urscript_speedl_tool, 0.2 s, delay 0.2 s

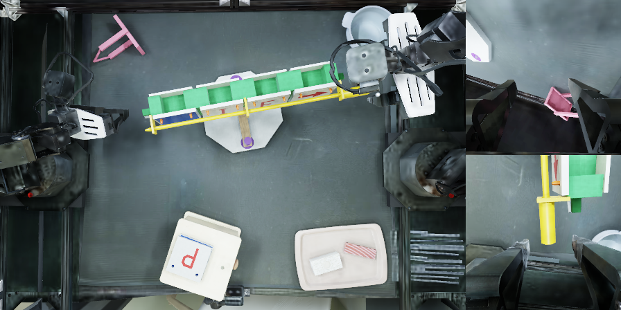R 229 574 144, -25 97 -5, -16 1 99, 41. L -289 759 131, 41 78 46, -91 38 16, 62. Camera 862, -1 100 4, 100 1 0

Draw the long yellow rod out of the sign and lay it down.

speedl(in_tool([-0.002, 0.005, 0.055, 0.00, 0.00, 0.00]), a=5) # right
rq_move(87) # right
speedl(in_tool([0.000, 0.000, 0.000, 0.00, 0.00, 0.00]), a=5) # left
rq_move(0) # left
